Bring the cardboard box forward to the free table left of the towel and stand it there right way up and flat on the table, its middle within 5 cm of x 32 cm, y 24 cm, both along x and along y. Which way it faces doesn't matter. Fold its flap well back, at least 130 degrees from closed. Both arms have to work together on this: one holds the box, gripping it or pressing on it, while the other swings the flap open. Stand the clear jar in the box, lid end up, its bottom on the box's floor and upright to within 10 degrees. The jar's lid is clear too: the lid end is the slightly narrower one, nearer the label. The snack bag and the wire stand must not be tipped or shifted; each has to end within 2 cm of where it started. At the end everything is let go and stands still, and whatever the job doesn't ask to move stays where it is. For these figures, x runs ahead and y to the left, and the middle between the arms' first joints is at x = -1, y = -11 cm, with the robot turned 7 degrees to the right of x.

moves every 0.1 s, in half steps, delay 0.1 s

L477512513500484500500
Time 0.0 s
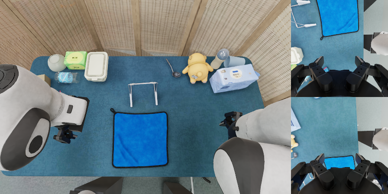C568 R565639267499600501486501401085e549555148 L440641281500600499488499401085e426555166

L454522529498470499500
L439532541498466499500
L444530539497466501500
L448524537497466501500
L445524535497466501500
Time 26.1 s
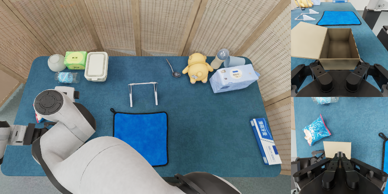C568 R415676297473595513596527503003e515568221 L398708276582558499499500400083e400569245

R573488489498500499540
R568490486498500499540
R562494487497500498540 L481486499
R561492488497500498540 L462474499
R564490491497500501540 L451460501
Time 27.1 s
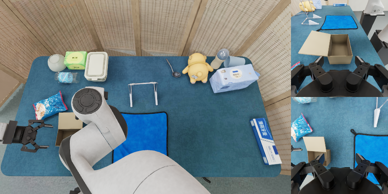C568 R447671292477597509597523502085e531556211 L387694277582558499499500400085e400565238

R548494489498500499500 L495442511
R542494492 L494450513
R544492491498500499500 L493464532499500504500
R549492492497500498500 L496480548499500509500
R567490490 L498486571498500513500
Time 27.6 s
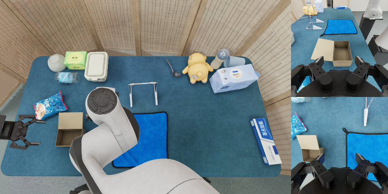C568 R458670291478597508598521502085e536553206 L385682281581559499499500400085e403560233

R569488491498500499500 L497492573500500514500
R562492487498500499500 L494502569501500513500
R562492487497502498500 L497504568500500510500
R563490489 L497502573500500510500
R564490491497500498500 L497500573500498510500
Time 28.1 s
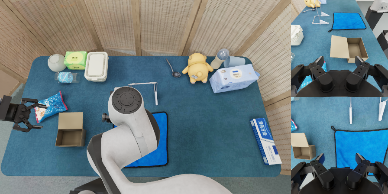C568 R476667288481598506598519500085e544550197 L384681301572569499498500400085e406562238

R563492489 L495500572499498512500
R563490489497500498500 L496502570499500512500
R563490489 L497502573499500512500
R564490488497500498500 L496502570499500512500
R564492491 L493502570500500510500
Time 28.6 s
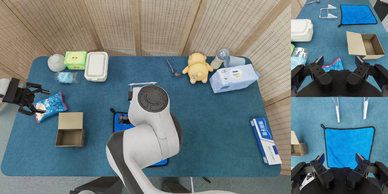C568 R493664286483598503599517500085e550548189 L382682319565576499499500400085e407566244

R564490491 L496502570499500512500
R564490491498500499500 L496502570499500512500
R564490488497500498500 L496500570499500512500
R564490491 L493500570499500512500
R564488491498500496500 L493502570499500512500
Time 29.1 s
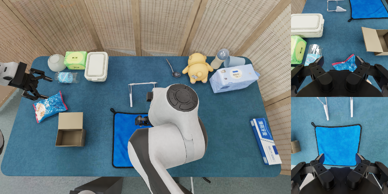C568 R508662283484599501599516500085e554548182 L381682335557582499499500400085e407571251

R562478491 L495504572499500512500
R556468492498500496500 L493504570499500512500
R542458495 L491506564500500507500
R531462497 L492506555
R519466501 L494506542
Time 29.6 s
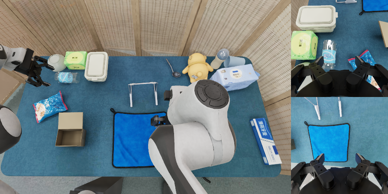C568 R522653282486599500599514499085e558548174 L379684353549587499499500400085e407580259

R513484499 L495500525
R510484500 L498500521
R506484499 L498500521
R507480500 L499502523
R507484500 L498502521
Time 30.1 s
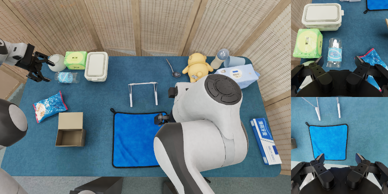C568 R524648281486599500599514499085e559549171 L378685359550587499499500400085e405586263

R507488500 L499500516
R507488500 L499500516
R507486500 L499502516
R506486502 L499502516
R504492501 L500500510
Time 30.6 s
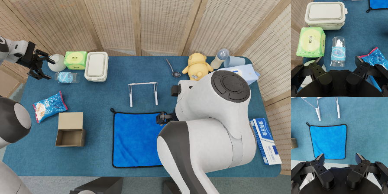C568 R525645281486599500599514499085e560549169 L377686362550587499499500400085e404589265

L502498504
L503496502
L503496502
hold
hold
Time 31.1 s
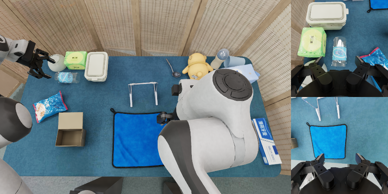C568 R526645281486599500599514499085e560549169 L377685363550587499499500400085e403591266

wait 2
L507524500500504500490
L516550498500508500490
L517568500499508502494
L511562502
L503528502
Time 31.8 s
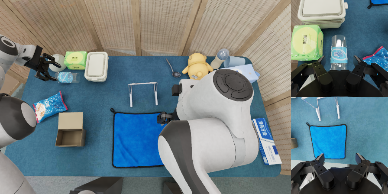C568 R526645281486599500599514499085e560549169 L381697363550587497495499400075e403595268

L500524500
L501530498
L503538499
L502522501
L501512503
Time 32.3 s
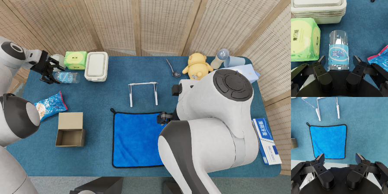C568 R526645281486599500599514499085e560549169 L381703362550587497495499400075e403598269

L499512502
L502520501
L501520503
L501514503
L499514502
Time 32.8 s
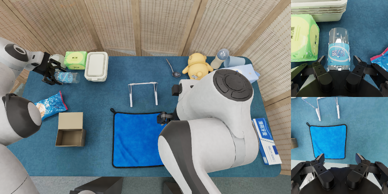C568 R526645281486599500599514499085e560549169 L382706362550587497495499400075e403599270

L499514502
L499508502500500500460
L499502502500500500460
L499500502500500500460
L500502500500500500460
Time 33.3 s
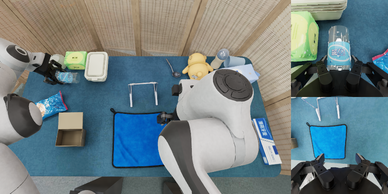C568 R526645281486599500599514499085e560549169 L382708362550587497495499400058e403600270

L500502500500502500460
L500502500500502500460
L500502500500500500460
hold
hold
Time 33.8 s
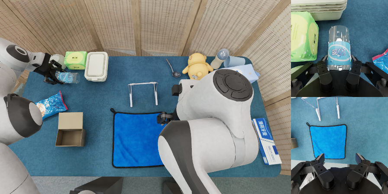C568 R526645281486599500599514499085e560549169 L382708362550587496494499400057e403599269

hold
L500464500
L500424500
L498392499499500512490
L499392494498498521490
L507412490498498525490
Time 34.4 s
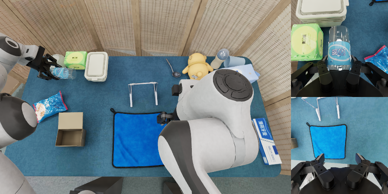C568 R526645281486599500599514499085e560549169 L381690363543590497495499400057e406590265

L508418484499498523490
L505428467498496528490
L507438454497496529490
L519464440498496532490
L518476437498496532490
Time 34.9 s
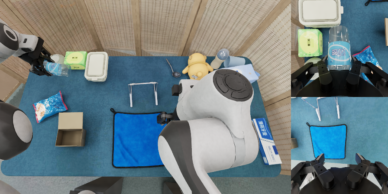C568 R526645281486599500599514499085e560549169 L383674355520598496498496400057e418572255

L517486429499496533490
L516484426499496530490
L518486427499496530490
L517486429499496530490
L516484431500496532490
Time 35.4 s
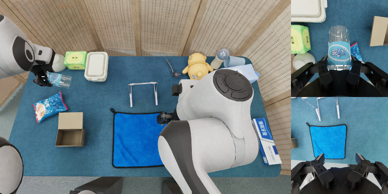C568 R526645281486599500599514499085e560549169 L388671338492600495502495400057e426558238

L517484429500496532490
L515484428499496530490
L516486431499496530490
L514484432499494530490
L514484430500494532490
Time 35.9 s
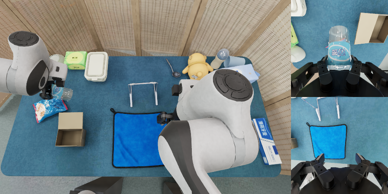C568 R526645281486599500599514499085e560549169 L392668321465594493507495400057e427551222

L517482429499496530490
L517484429499496530490
L516486431499496530490
L516488431500496532490
L517496429500496532490
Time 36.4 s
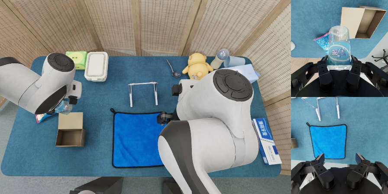C568 R526645281486599500599514499085e560549169 L397665304441581491511496401057e427549211

L516500431499496530490
L516508434500496529490
L515510435500496529490
L513514441500496524490
L511514452499496519490
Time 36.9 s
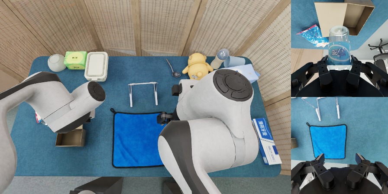C568 R526645281486599500599514499085e560549169 L401667288425565488514498401057e428548207

L508512464499496516490
L502504479500498510490
L504504483502500508490
L500502483502498508490
L503504478500498510490
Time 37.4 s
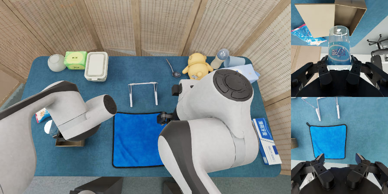C568 R526645281486599500599514499085e560549169 L403670280418556487515499401057e431548209

L506504485500498507490
L502502487500498507490
L500502486500498507490
L502502487500498507490
L503502488
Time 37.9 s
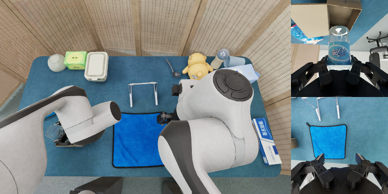C568 R526645281486599500599514499085e560549169 L404672277415551486516500401057e432549211

L500500493
L499498494
L498496499
L498496499
L498496499
L498496499
L498496499
hold
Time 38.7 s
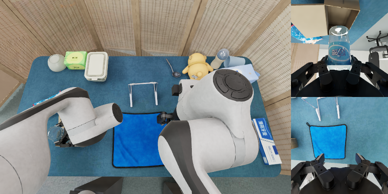C568 R526645281486599500599514499085e560549169 L404672276415550486516500401057e433549212

hold
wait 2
L500524500
L502546501
L501566503
L499558504
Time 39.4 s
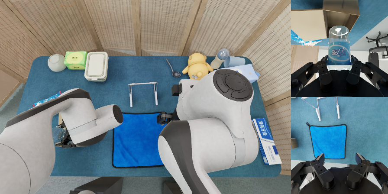C568 R526645281486599500599514499085e560549169 L404678275415550485517500401057e434549215

L498544506
L497522505
L498520503
L499522504
L501526503
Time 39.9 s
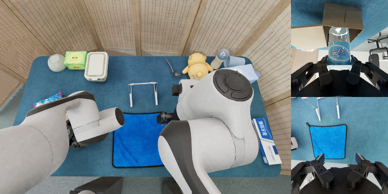C568 R526645281486599500599514499085e560549169 L404686275415550486517500401057e438552224

L499522504
L499516504
L498514503
L499518502
L498518503
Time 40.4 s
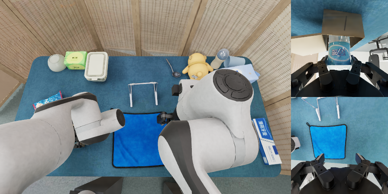C568 R526645281486599500599514499085e560549169 L404690275415550485517500401057e440554228

L499516504
L498510503
L499508502
L499508502
L499508502
L499508502
L499508502
L499508502
L501508503
L501508503500500500528
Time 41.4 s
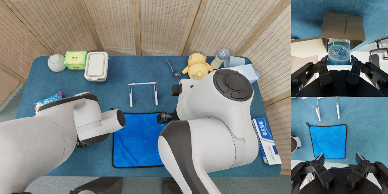C568 R526645281486599500599514499085e560549169 L404691276415550485517500401057e441555230

L501508503500500500528
L499508502500500500528
L499502502500500500519
L499498502500500500511
hold
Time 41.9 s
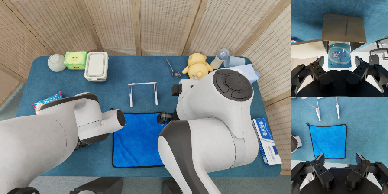C568 R526645281486599500599514499085e560549169 L404692276415550485517500401085e441555230

L525486502
L546472507
L561458510
L556456507
L544456503
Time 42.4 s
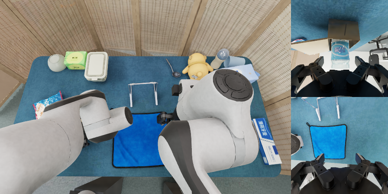C568 R526645281486599500599514499085e560549169 L414686278415550486516500401085e442553226

L541450504
L537442503
L534440504
L529440503
L529442503
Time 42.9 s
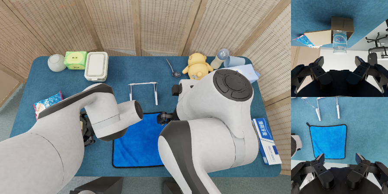C568 R526645281486599500599514499085e560549169 L423673279415550486516500401085e441551219

L517466500
L507490497
L498506496
L501504498
hold
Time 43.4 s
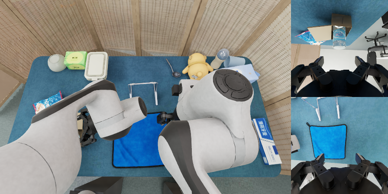C568 R526645281486599500599514499085e560549169 L425667279414550485516500401085e439550215

hold
hold
hold
hold
hold
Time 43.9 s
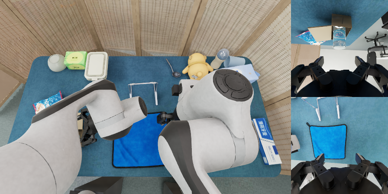C568 R526645281486599500599514499085e560549169 L426667279415550485517500401085e439550215

hold
hold
hold
hold
hold
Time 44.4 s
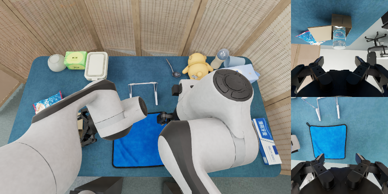C568 R526645281486599500599514499085e560549169 L426667279415550485517500401085e439550215

hold
hold
hold
hold
hold
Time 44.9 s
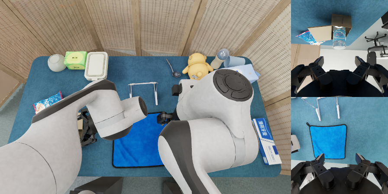C568 R526645281486599500599514499085e560549169 L426667279415550485517500401085e439550215

done
